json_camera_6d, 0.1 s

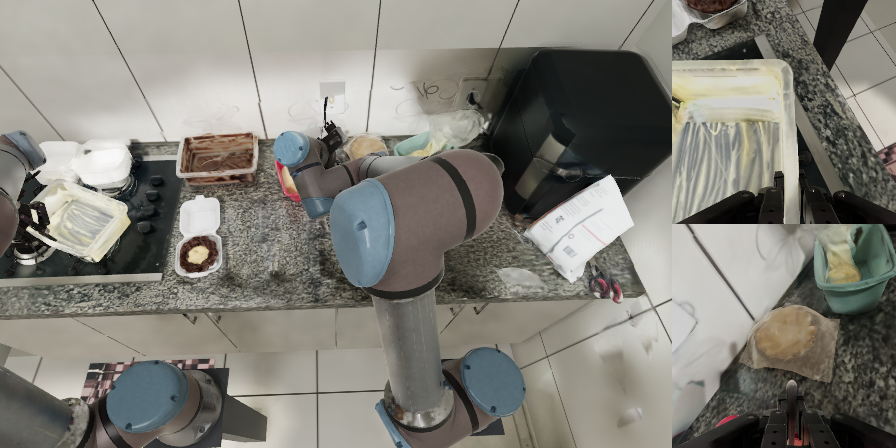R 3 -181 1085, 32 -7 95, 55 82 -13, 10. L -718 43 931, 24 59 77, -39 79 -48, 13. Camera 932, 0 -52 -85
{"right": {"position": [0.003, -0.181, 1.085], "rotation": [0.770, -0.564, -0.300, 0.553, 0.823, -0.129], "gripper": 0.010}, "left": {"position": [-0.718, 0.043, 0.931], "rotation": [0.891, 0.184, -0.414, -0.386, 0.787, -0.481], "gripper": 0.013}}

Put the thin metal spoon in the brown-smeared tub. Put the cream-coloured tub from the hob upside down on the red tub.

{"right": {"position": [0.005, -0.180, 1.086], "rotation": [0.769, -0.564, -0.301, 0.552, 0.823, -0.131], "gripper": 0.000}, "left": {"position": [-0.718, 0.043, 0.931], "rotation": [0.891, 0.183, -0.415, -0.385, 0.787, -0.481], "gripper": 0.000}}
